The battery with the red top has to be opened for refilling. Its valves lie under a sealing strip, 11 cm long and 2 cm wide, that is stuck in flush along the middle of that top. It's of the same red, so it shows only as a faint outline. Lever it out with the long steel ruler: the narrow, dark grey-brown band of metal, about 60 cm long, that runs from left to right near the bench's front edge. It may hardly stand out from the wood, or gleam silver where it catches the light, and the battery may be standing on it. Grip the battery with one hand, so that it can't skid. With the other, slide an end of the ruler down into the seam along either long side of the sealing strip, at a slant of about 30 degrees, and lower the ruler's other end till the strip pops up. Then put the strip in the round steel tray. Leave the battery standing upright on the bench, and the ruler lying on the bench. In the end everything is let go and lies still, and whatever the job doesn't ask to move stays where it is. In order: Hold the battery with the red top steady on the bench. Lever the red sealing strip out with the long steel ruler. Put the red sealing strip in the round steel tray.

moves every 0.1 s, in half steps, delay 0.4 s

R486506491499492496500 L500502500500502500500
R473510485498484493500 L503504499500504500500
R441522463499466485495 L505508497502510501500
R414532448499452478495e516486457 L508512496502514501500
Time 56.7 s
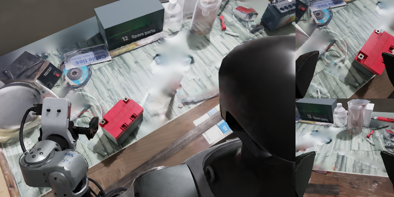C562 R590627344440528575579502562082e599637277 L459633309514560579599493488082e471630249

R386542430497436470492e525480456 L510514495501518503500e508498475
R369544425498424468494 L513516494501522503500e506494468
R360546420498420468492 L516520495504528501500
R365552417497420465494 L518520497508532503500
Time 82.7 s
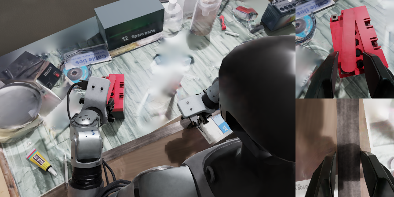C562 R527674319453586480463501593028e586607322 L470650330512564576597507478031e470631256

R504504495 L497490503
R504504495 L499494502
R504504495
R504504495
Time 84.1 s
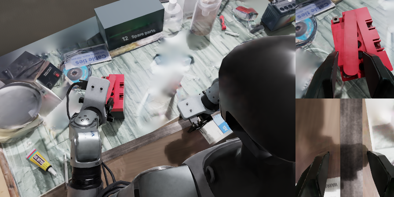C562 R528673319455587481462501593050e587605322 L470652331513562577597509476031e471632255

R520424528488530549515 L501508498498500499469
R507428523490524547509 L501508498498500499469
R500442519494518538508 L503508497498500499481
R497454516497512528500 L503508497498500499481
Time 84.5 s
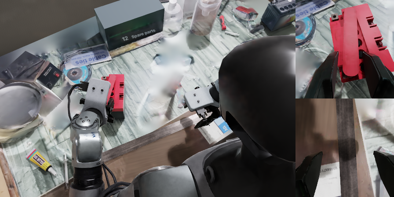C562 R533663323445582484473501596070e594601320 L470653332513562577597509476031e471632255

R494468513500506519500 L503508497498500499481
R493478508501502511500e509504492 L503508497
R494486506500502506500 L503506497
R495488509 L503506497
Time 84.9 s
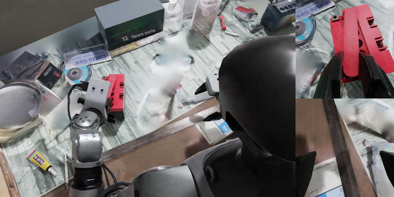C562 R536656325428569489486502599081e604599314 L470653332513561578597510476020e471632255

R494486506 L503506497
R496488505 L501506496
R497490503 L501506496
R497492503 L503506497
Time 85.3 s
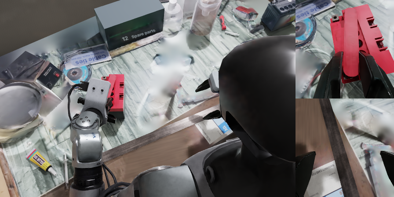C562 R536654326426566490488502599081e605599312 L470653332513561578597510476020e471632254

R499496502 L501506496
L501504496
L501504496
L501504496
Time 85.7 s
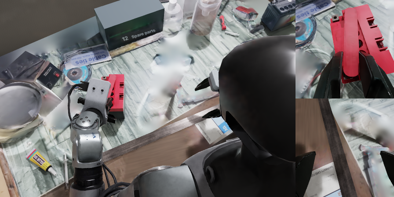C562 R535653327425565490488501599081e605599312 L470653332513561578597510476020e471632254

L501504498
L501504498
hold
hold
